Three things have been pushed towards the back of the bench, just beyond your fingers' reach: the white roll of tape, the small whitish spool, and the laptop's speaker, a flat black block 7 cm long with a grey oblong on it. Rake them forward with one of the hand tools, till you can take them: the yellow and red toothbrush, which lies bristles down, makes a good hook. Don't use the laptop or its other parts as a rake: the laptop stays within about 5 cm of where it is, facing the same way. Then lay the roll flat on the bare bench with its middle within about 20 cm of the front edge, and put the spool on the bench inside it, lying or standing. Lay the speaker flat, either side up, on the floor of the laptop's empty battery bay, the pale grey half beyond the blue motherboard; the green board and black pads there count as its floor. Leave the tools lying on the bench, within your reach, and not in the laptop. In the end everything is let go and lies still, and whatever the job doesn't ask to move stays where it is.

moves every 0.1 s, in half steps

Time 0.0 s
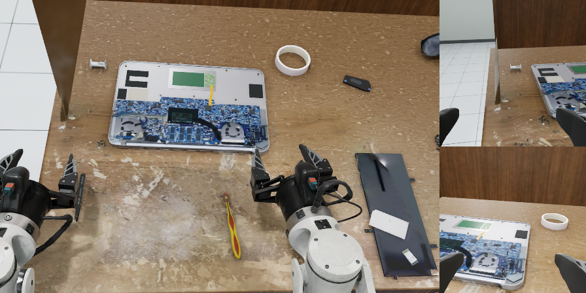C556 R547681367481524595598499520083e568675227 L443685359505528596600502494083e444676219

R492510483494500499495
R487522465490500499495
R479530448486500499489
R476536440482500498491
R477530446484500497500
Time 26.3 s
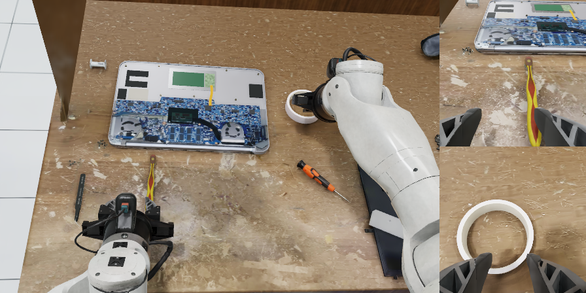C556 R575702410500583555600500499034e594641299 L482702347498556583600500503046e425674245

R522504516 L523516492502498500500
R511500511e501478512 L514510495
R509500509e503476512 L512510495
R513502509 L512508495
R513504509 L514508495
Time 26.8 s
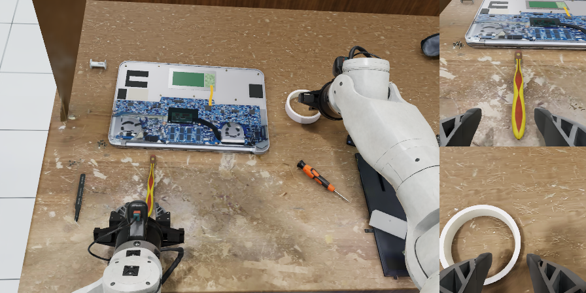C556 R578703412500584555600500499034e594638302 L486704346497555583600500503046e428675245

R511502509 L512508495
R509502509 L512508495
R509502509 L512508497
R505500506e499486508 L508506497
Re501488506
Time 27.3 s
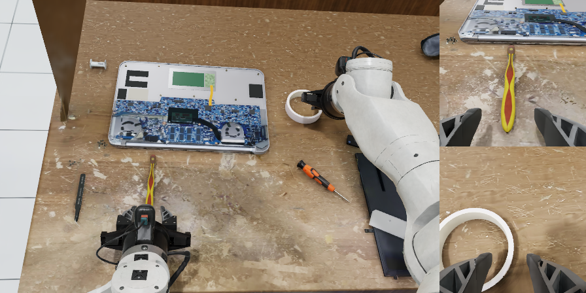C556 R580705414500584555600501499034e593636303 L489705345497556583600500503046e430676245

R502496502
hold
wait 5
R501512514 L499508510
R502524524 L498514518500502500500
R500524520 L498514518
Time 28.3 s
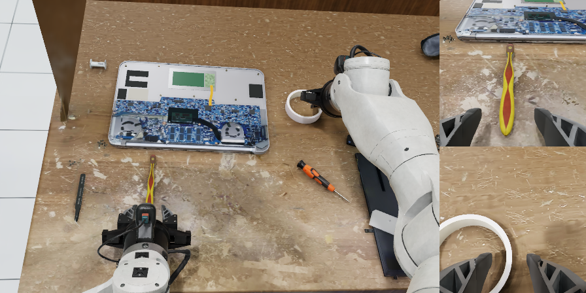C556 R581707417500583555600500499034e589635306 L489707347498556583600500503046e430676246

R503518512 L495514516
R501514508 L495516514
R499514506 L497514512
R498512504 L499512510500502500500
R500508502 L499508510
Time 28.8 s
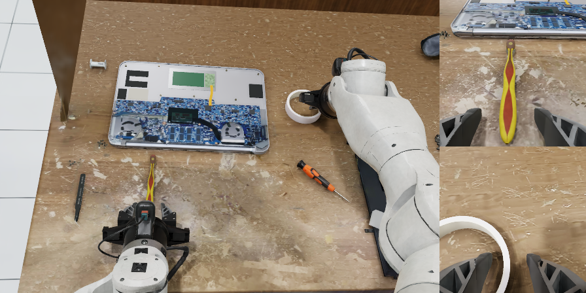C556 R581711419501584555600500499034e585636308 L488711350498556583600500502046e430676247

R498504502 L499508506
L498512504
L498512504
R498500500498500500466 L498506504500500500460
R498500500498500500466 L500500502500500500460
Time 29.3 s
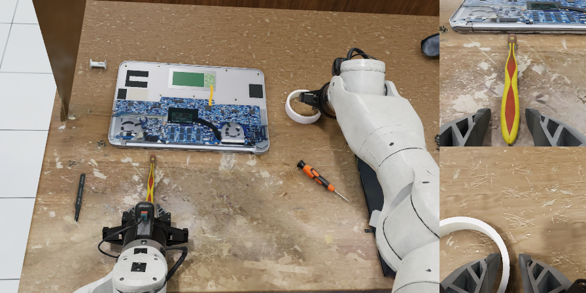C556 R581711419501584555600500499020e584635309 L488713350498556583600500502030e430676248

R498500500500500500481 L500498502500500500471
L500498502500500500488
L500498502500500500488
L500498502500500500488
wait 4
R497476494 L498476502
R497452488 L496454504498498500490
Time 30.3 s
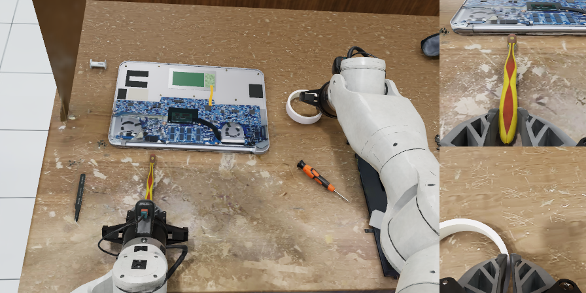C556 R581708418502584554600499498005e586635307 L487711351497557582600501503014e430676249

R477448472500496502497 L492440521500494500490
R460460455500492502497 L489442535500492498490
R455470452500492502497 L485446537498492498490
R453484450500492500497 L480466548498492498490
R449496446500490500497 L477486558498492498490
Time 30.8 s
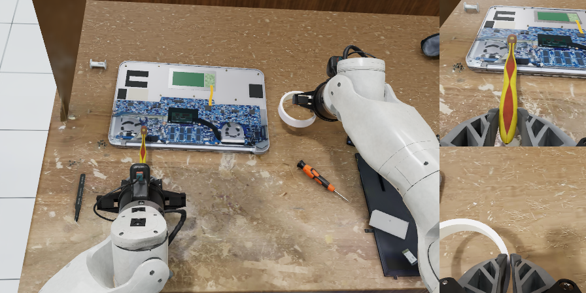C556 R572700407499584555600500503005e598637299 L484699360492559581600500510014e435677255

R445504445500490500497e532496473 L471498561498492500490e525500532
R465500465e521488486 L482500540e520500518
R466500463500492498497 L482502540498494500490
R460498455500492500497 L477502554496494500490
R449502444500492502497 L472500563498492500490
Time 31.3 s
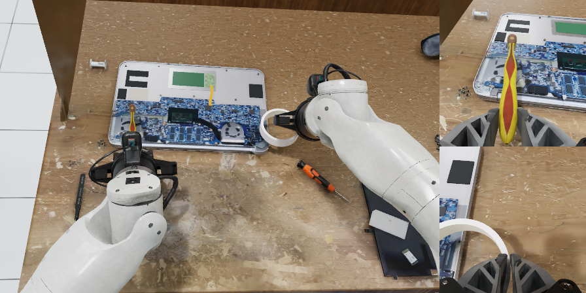C556 R562701395495584554600500509005e603636294 L478699374488560579599500515014e440676263

R467500465 L480504540498494500490
R467500465500494500497 L484504540498496500490
R460500453500492500497 L479504554496494500490
R447500445500490500497 L472502563496492500490
R466500463 L482502540
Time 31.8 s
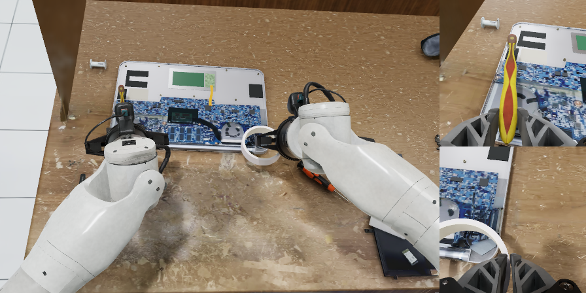C556 R552700384492584554599500514005e606637290 L472699386483562577598501521014e443672273

R464502463500494502497 L482504540498494498490
R462504453500494500497e507496493 L479504552498494498490
R449504442498490500497e505498493 L472500563498492500490
R466500463498492500497 L480504540498494500490
R467500465500494500497 L482502540498494498490
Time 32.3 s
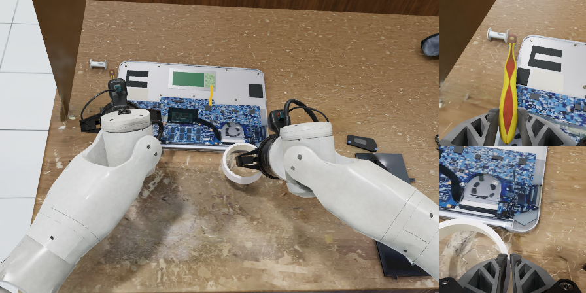C556 R543701374489584554598500520005e607638288 L468700398480564574597501525014e446667283

R462502453500494500497 L477504554498492498490
R446504441498490500497 L472500563498492498490
R466502461 L479504538
R464502461500494502497 L479504536498494500490
R458502454500494500497 L480504548498494500490e528462540
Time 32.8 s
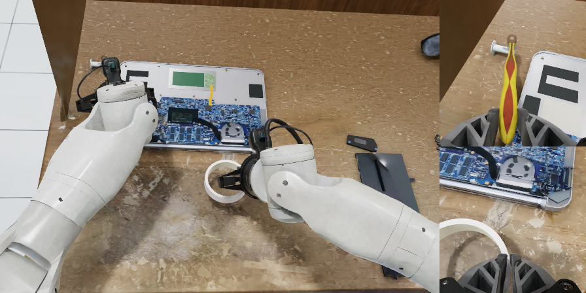C556 R533701362487584553597500524005e607639287 L463700411477565572595500530014e449660292

R449504442500492500497 L473500557498492500490
R464502461500494502497 L479504534498494498490
R466504461500492500497 L484504522498496500490
R460502455500492500497 L488504521
R453504448498492500497 L488500523498498500490
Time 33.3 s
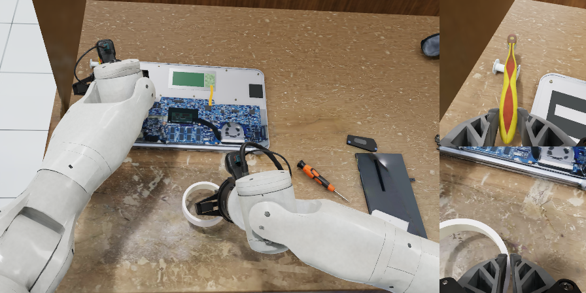C556 R523701351484584552595500530005e605643287 L459700420475567570594500534014e454651300

R466504463e486522497 L490502517
R476516474500496502497e489522493 L497500508
R485524485
R491526487
R491522489498498498497
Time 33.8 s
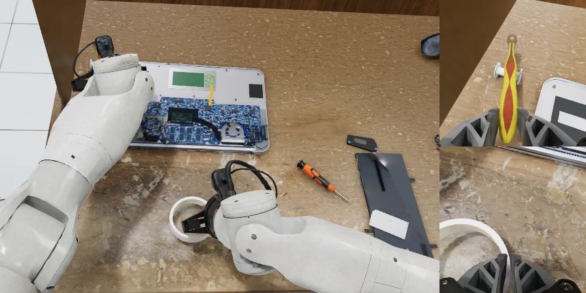C556 R518706345482583552595500532005e603647286 L458700421474567569594500535014e455648302

R493518493
R498516496
R500516498
R498516500
R500516500
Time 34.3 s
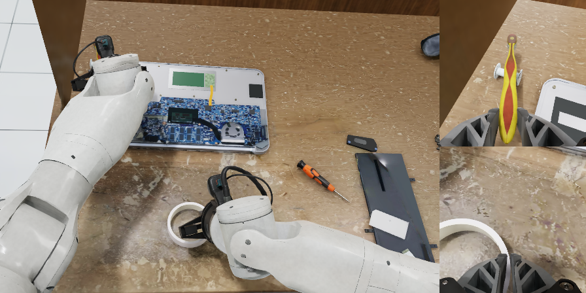C556 R517709345482584552595500533005e602648286 L458700421474567570594500534014e455648302

R500514500
R500508500
hold
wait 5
R500500500500500502527 L502516496
R500500500500500502527 L505532493
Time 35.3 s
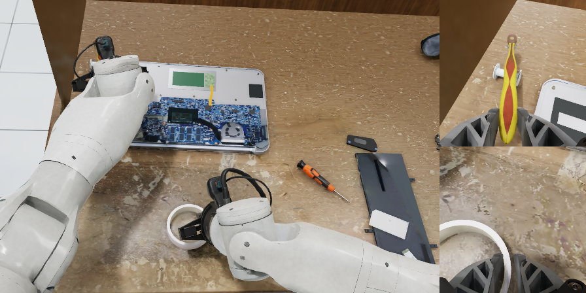C556 R517711345482584551594500533020e602648285 L458702421474566570594500534014e455649301

R502500500500500500518 L507538485
L507532483
R502470498 L504516480
R502440496 L500504474
R498450502 L499500484
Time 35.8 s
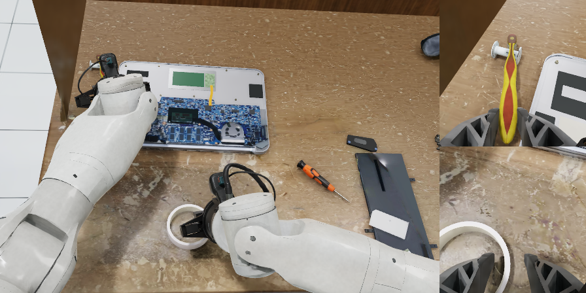C556 R517705344482584551595501533030e603646286 L460707416474567570594501534014e454654298

R522464518504506500506 L502500480
R549466526504512500506 L501498466
R547464528504510500500 L499502466
R549482530504512502508 L501498470
R557494535506514501508 L501498468
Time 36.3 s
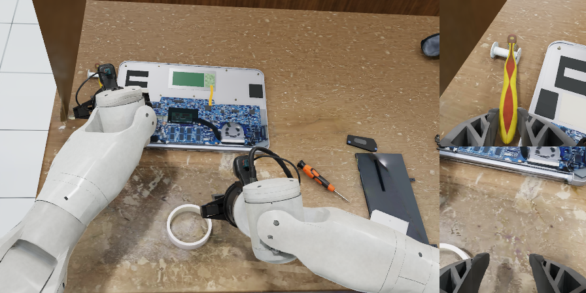C556 R528699350486582555597501524040e608642283 L460707409474567570594500534014e451661291

R568500536506516499500 L501500464
R542500524502510500500 L498498476
R542500524502510500508 L500498478
R555502531504514500508 L497500470
R570502538506516499500 L499502462
